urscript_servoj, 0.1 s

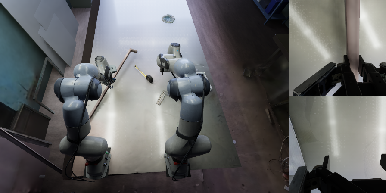R joints 5 36 -4 -93 4 129 0, 690 -263 98, 0 2 -100, 2 100 2, 88. L joints -4 27 0 -117 -6 151 30, 627 254 58, 11 -5 -99, 46 89 1, 20. Camera -190 -29 1216, 50 -2 -87, -1 -100 2
servoj([0.0854, 0.6237, -0.0632, -1.6227, 0.0746, 2.2555, 0.0072]) # right
rq_move(0) # right
servoj([-0.0613, 0.4706, 0.0076, -2.0401, -0.1042, 2.6368, 0.5185]) # left
rq_move(197) # left

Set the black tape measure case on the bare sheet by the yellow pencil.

servoj([0.1225, 0.5936, -0.0326, -1.6444, 0.0178, 2.2448, -0.0907]) # right
servoj([-0.0756, 0.5775, 0.0278, -1.9301, -0.1215, 2.6274, 0.4264]) # left
rq_move(255) # left
